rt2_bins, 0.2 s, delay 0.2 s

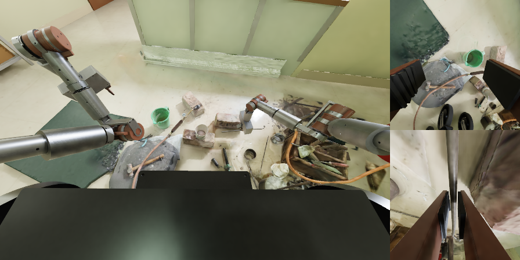R 625 -371 92, 5 -20 -98, 99 12 2, 10. L 589 442 465, 30 -1 -95, 60 -77 19, 72. Base. Camera 154 -1 930, 48 0 -88, 1 -100 1

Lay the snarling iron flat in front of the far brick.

0 115 151 125 124 129 96 255 128 128 128 128 128 128 0 128 128 128
